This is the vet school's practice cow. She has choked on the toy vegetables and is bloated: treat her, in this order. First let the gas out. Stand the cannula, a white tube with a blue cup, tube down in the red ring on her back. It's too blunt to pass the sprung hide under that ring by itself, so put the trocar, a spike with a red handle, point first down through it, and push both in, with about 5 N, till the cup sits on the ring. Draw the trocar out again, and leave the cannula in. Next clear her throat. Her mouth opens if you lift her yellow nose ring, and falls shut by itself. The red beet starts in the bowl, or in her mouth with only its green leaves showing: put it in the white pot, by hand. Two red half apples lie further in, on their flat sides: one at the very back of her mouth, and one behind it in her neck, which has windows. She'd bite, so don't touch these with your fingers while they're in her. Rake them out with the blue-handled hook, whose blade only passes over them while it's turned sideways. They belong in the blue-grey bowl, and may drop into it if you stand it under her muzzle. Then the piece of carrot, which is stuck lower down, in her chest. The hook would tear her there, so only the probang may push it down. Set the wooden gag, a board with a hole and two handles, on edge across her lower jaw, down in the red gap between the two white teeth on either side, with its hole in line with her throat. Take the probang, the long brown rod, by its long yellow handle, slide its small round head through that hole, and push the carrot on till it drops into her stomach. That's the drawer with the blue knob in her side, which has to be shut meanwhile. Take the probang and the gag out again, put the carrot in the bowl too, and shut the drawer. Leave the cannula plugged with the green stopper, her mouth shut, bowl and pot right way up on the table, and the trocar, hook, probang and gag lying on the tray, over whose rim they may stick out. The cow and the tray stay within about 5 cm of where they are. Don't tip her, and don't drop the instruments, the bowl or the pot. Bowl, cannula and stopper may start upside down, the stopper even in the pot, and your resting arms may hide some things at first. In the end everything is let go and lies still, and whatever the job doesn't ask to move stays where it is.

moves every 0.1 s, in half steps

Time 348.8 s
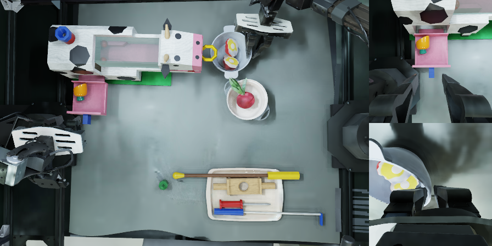C587 R534703301479584450402483512016 L416668257500591541600502495037

R506504493498500500518
R506504491
R506504491
R504504491
R506504491
R502500492
R498498493
R499498496
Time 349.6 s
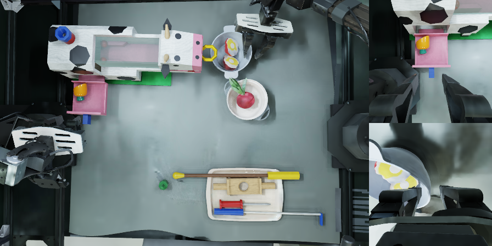C587 R534704301479584449402483512026 L416668257500591541600502495037

R500500494
R499500496
R499500496
R499498496
R499498496
R499500496
R499500496
R499500496
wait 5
R502476507501500502500 L500508515499494504517
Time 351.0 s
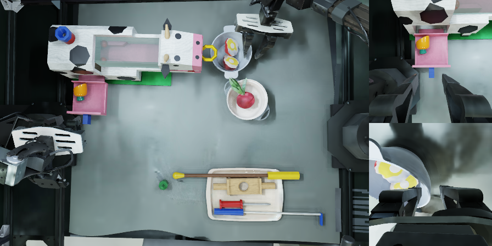C587 R535703301479583449402483512026 L417669257500591541600502495041

R506450516 L501516527500488508517
R510428527 L500528549500480515509
R514420536 L501536564500476518500
R511442530 L500526549499482514500
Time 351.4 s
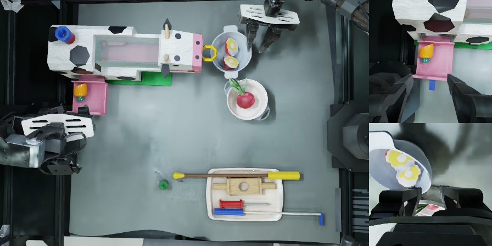C587 R536694304479583448402483511026 L417673265488591540599510507054

R526456537 L496530542499486512500
R539462549502500499500 L494538540500490510500
R541464551 L495536538498490508500
R546468557 L491534529499494504500
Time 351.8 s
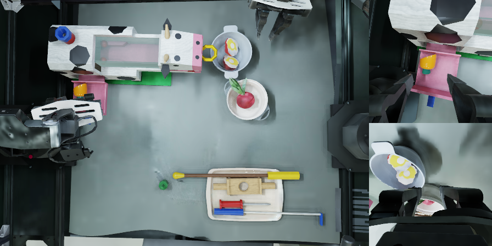C587 R542688311480583448402483512026 L416678272480590538598516513054

R551476558 L491532518
R559478562 L491534512
R564480565 L492522506
R563482563 L495510503
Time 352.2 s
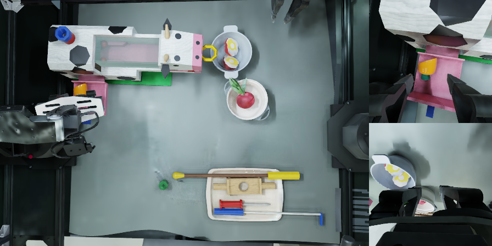C587 R551684320479583449402483512026 L416683274480590538598516514054

R561482561 L496504501
R541490541 L496502501
R536490536
R533490535
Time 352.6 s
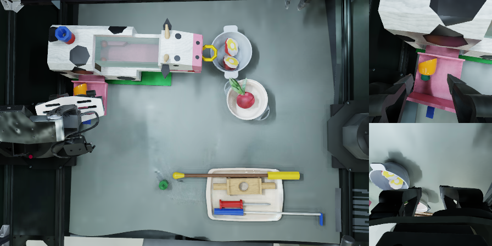C587 R559681327480583449402483512026 L416683274480590538598516514054

R533490533
R533492531
R527496525
R521496522
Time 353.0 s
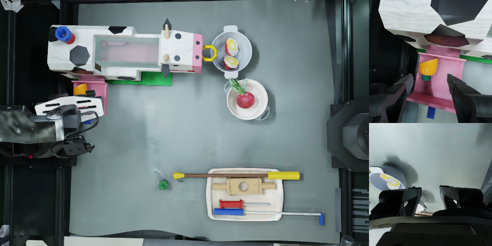C587 R563680332480583449402483512026 L415683274479590538598517513054

R516496518
R517496516
R517496516
R516496518
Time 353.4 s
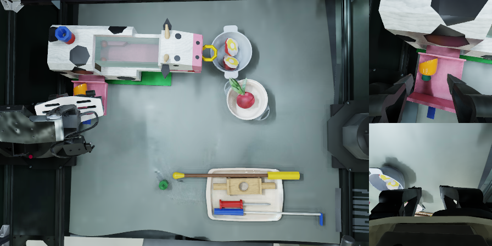C587 R565679334480583449402483512026 L415683274480590538598516513054

R517496516
R513498514
R508498508
R505500505
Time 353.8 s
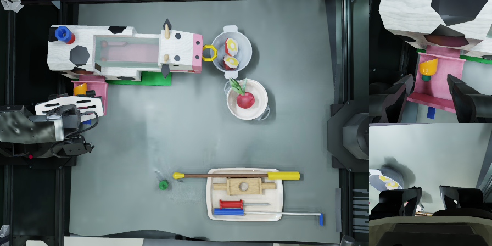C587 R567679335480583449402483512026 L415683274480590538598516513054

R505500505
R505498505
R505500505
R504500507
R505502505
R505500505
R505500505
R505500505
R503500505
R503500505
R501500504
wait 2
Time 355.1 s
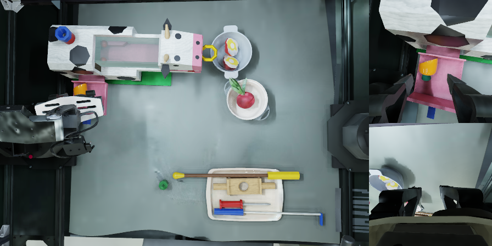C587 R567679335480584449402483511026 L415683274480590538598516513054

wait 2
L496518507
L492532515500500502500
L490532514
L491530512
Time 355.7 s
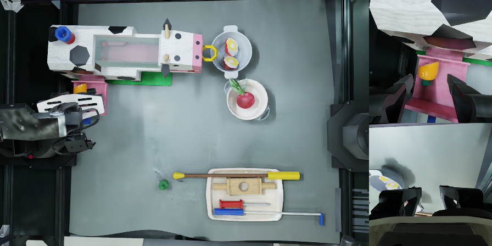C587 R567679336480584449402483511026 L414687276479590538598517514054

L491528512
L493528511
L494522509
L495516505
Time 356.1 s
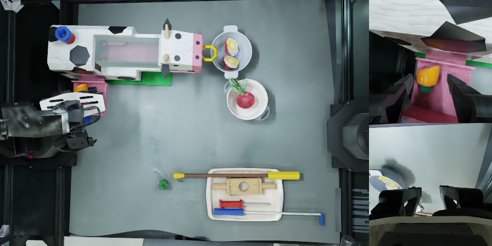C587 R567679336480584449402483511026 L413691278479590538598517514054

L495514505
L494514507
L494516507
L494516507
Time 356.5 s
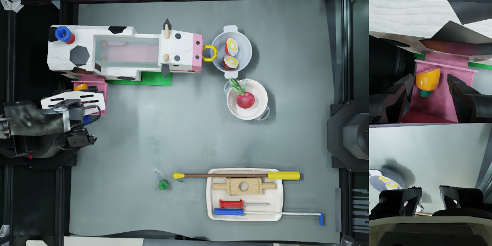C587 R567679336480584449402483511026 L413693279479590538598517514054

L497510503500500502460
L498506501500500502460
L498502500500500502460
L500502500500500500464
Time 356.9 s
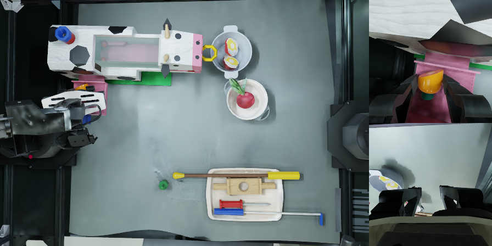C587 R567679336480584449402483511026 L413694279479590538598517514037

L498502500500502500464
L500502500500500500464
hold
L503478495
L511452490500502498490
L518428486
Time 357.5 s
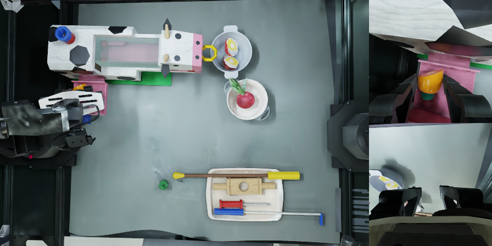C587 R567679336480584449402483511026 L412690278478590538597518514037

L523418483
L541416483500500494490
L560416484500498492490
L575428488501496488490
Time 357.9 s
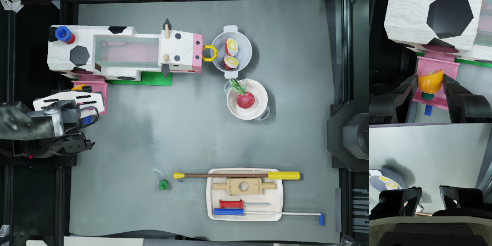C587 R567679336480584449402483511026 L419677276480591537598516514037

L581442489500496485490
L585450490500496484490
L562466493499498487490
L565470494501496488490
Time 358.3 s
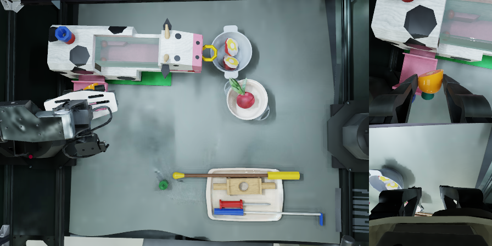C587 R567679336480584449402483511026 L430670275485592537598510516037

L573470496499494487490
L588464493500494484490
L565472494499498487490
L567474494501498486490
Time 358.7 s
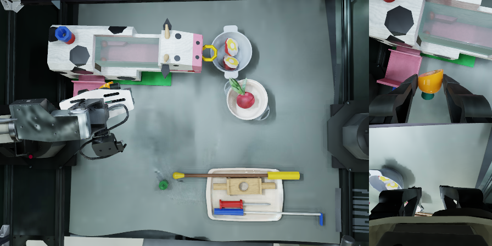C587 R567679336480584449402483511026 L441667274488592536598505519037

L576472494500496484490
L590468494500494482490
L567476494500496485490
L569476497500496485490
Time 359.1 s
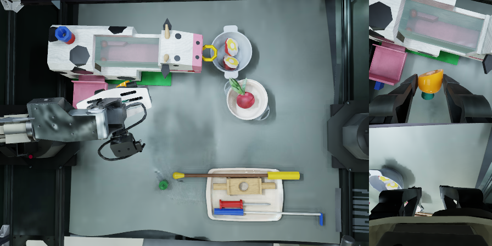C587 R567679336480584449402483511026 L452664274493593536597499522037

L579476497500496484490
L591472498501494480490
L567476496500496484490
L569476497500496484490
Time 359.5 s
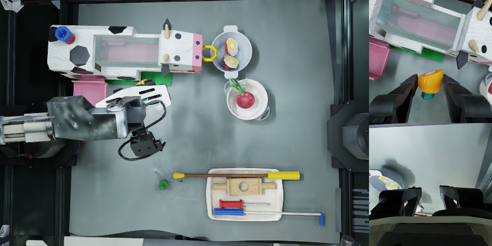C587 R567679336480584449402483511026 L463663275498593536597493525037

L579478499500496482490
L593476500501494480490
L568478498500496484490
L569480503500496484490
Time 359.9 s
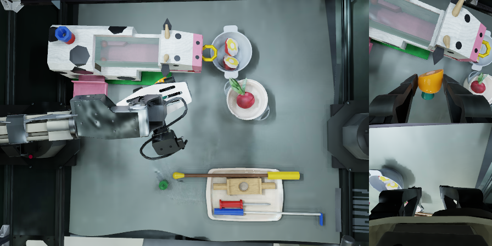C587 R567679336480584449402483511026 L475662275502593536595487528037

L578482511500494482490
L589484516501492480490
L563482512502494482490
L564484518502494482490
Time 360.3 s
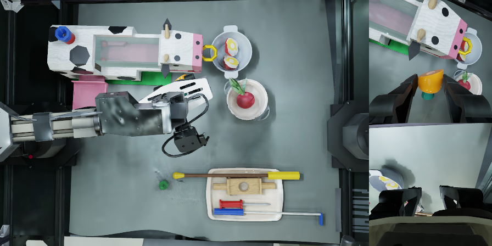C587 R567679336480584449402483511026 L487663277507593537593481530037

L573486520501492480490
L584490525501492478490
L562484517500494482490
L561486519500494482490
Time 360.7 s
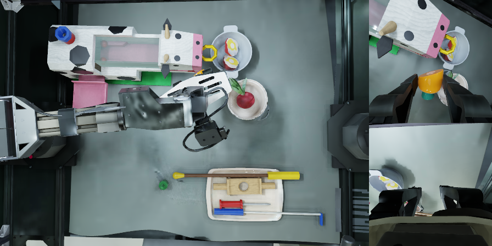C587 R567679336480584449402483511026 L498666280512592537591475533037

L570490526501494480490
L581496532501492478490
L558488523502494482490
L555490526502494482490
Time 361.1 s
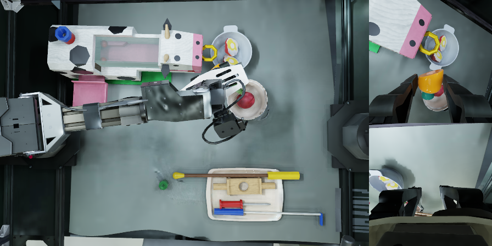C587 R567679336480584449402483511026 L508670284516591538588470535037

L562494532501492480490
L570500540501490478490
L550490531500492482490
L545494534500494482490
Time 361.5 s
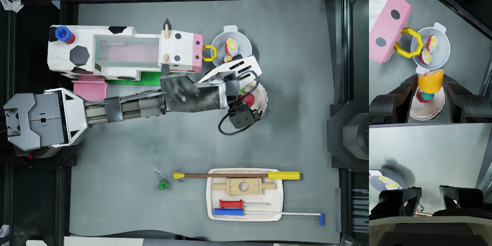C587 R567679336480584449402483511026 L517675289520590539585465538037

L546504540500494482490
L550512547500494482490
L543516552500494484490
L535520548502494484490
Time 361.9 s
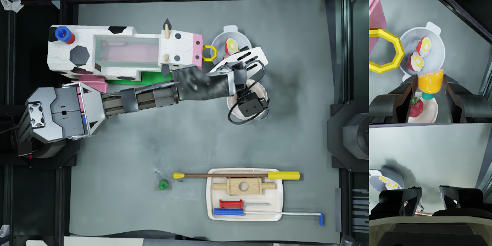C587 R567679336480584449402483511026 L523684297522589539583462541037

L525502533501496486490
L520500519501498488490
L517500513502498490490
L514506510502498492490
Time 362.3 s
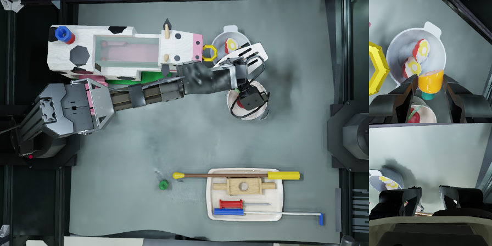C587 R567679336480584449402483511026 L524691300523589540582460541037

L513492507502498492490
L510490509500498492490
L510492511500498492490
L510490511500498492490
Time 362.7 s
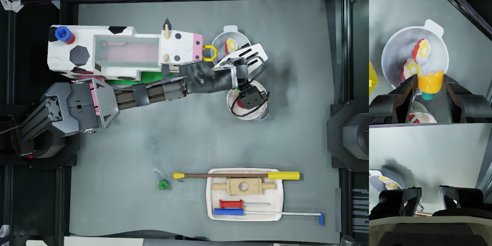C587 R567679336480584449402483511026 L525695301523589540582460541037

L511490507502498492490
L509482506502498492490
L509482504500498492490
L509484504500498492490
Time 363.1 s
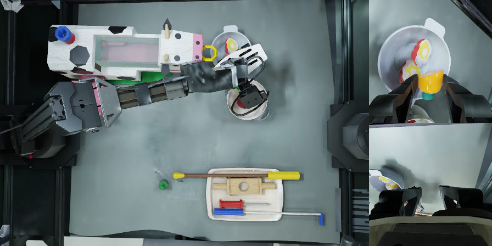C587 R567679336480584449402483511026 L526698302523589540582460541037

L509486506500498492490
L507482504500498492514
L506476500500498492512
L506472501502498492510
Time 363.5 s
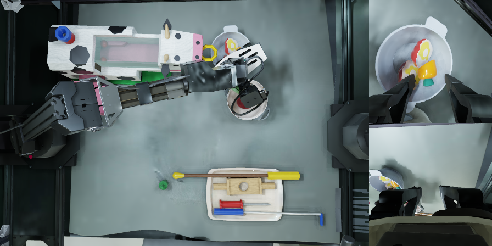C587 R567679336480584449402483511026 L526699302523589540582460541047

L508470500502498492500
L509470498502498492500
L509470498500498494500
L508470500500500494500
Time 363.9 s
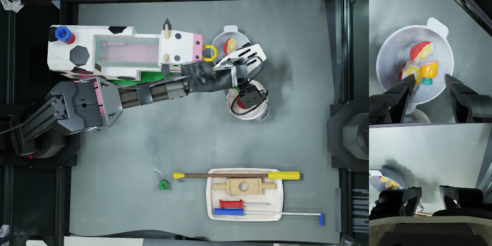C587 R567679336480584449402483511026 L525700302522589540582461541048

L511466499500500492500
L512462501502500490500
L512462501502500490500
L511464499502500490500
